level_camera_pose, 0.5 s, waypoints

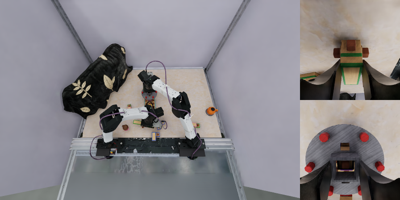R -25 859 558, -3 86 51, 100 0 5, 44. L -73 936 299, -9 100 0, -18 -1 -98, 31. Camera 979, -2 88 48, 100 2 0
R494715390497586551600500505044 L482734325491600500482499402031

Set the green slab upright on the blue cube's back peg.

R494719389500588548600497505000 L482734325491600500482499402021
